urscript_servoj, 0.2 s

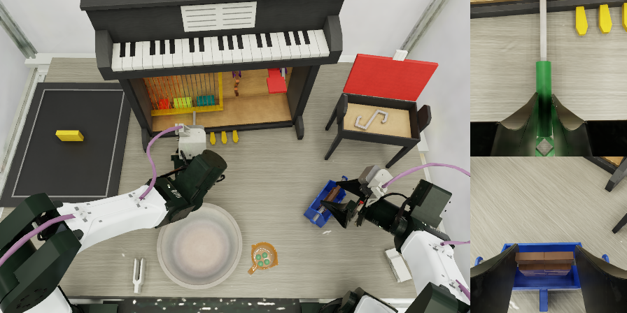R joints -31 72 26 -12 -72 -57, 266 -286 96, 62 74 -26, 76 -65 0, 63. L joints -48 107 59 -1 -40 -33, 356 50 53, 82 5 -57, 4 -100 -4, 16. Camera 12 -44 826, 43 -2 -90, 0 -100 2
servoj([-0.5364, 1.2566, 0.4618, -0.2148, -1.2545, -0.9997]) # right
rq_move(72) # right
servoj([-0.8433, 1.8592, 1.0331, -0.0096, -0.7052, -0.5810]) # left
rq_move(209) # left

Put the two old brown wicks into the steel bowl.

servoj([-0.5387, 1.2521, 0.4574, -0.2254, -1.2604, -1.0061]) # right
rq_move(71) # right
servoj([-0.8415, 1.8591, 1.0329, -0.0075, -0.6974, -0.5766]) # left
rq_move(255) # left
